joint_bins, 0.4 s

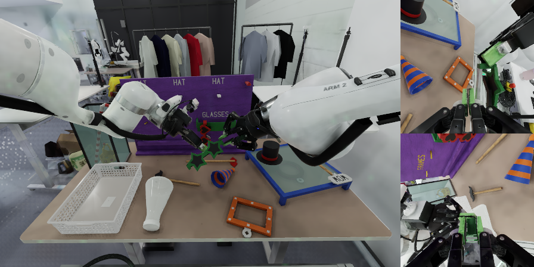R joints 61 -30 -22 -153 30 173 42, 428 -83 255, 45 63 -64, -33 -54 -77, 15. L joints -36 7 10 -114 -62 107 70, 434 -20 212, -34 -77 -54, -78 -9 62, 0. Camera -74 -17 558, 88 2 -48, 1 -100 -4

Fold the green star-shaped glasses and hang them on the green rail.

128 128 128 128 128 128 128 0 128 125 128 126 128 129 128 1
